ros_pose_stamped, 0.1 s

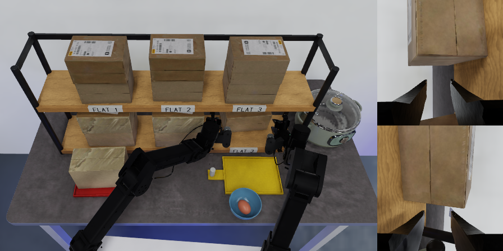R 529 -385 100, 91 22 -35, 35 3 94, 34. L 532 -144 103, 89 -33 -32, -35 -1 -94, 30. Camera -246 -16 1084, 61 -1 -79, 2 -100 2
right_pose: {position: {x: 0.5289, y: -0.3851, z: 0.1000}, orientation: {x: 0.523, y: 0.631, z: 0.458, w: 0.343}}
right_gripper: {position: 0.0339}
left_pose: {position: {x: 0.5316, y: -0.1440, z: 0.1030}, orientation: {x: -0.507, y: 0.636, z: -0.500, w: 0.298}}
left_gripper: {position: 0.0300}

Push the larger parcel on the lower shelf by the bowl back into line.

right_pose: {position: {x: 0.5284, y: -0.3853, z: 0.0992}, orientation: {x: 0.526, y: 0.630, z: 0.460, w: 0.339}}
right_gripper: {position: 0.0327}
left_pose: {position: {x: 0.5309, y: -0.1458, z: 0.0990}, orientation: {x: -0.507, y: 0.638, z: -0.499, w: 0.295}}
left_gripper: {position: 0.0301}
